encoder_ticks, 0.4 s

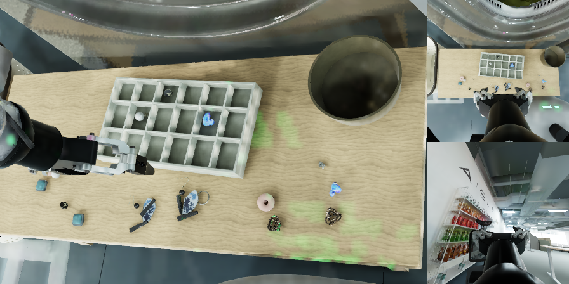R joints -109 55 137 103 44 -19 5, -10 -888 925, 28 -86 44, -96 -25 11, 98. L joints 111 34 -48 -129 -152 15 -43, 300 251 331, 8 -4 -100, 4 -100 5, 98. Camera 151 -185 933, 27 45 -85, 16 -89 -42
812,2676,3607,3218,2550,1829,2105,98,3311,2440,1504,575,320,2221,1556,98

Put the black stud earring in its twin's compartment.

812,2676,3607,3218,2550,1829,2105,98,3341,2511,1493,573,254,2206,1547,98
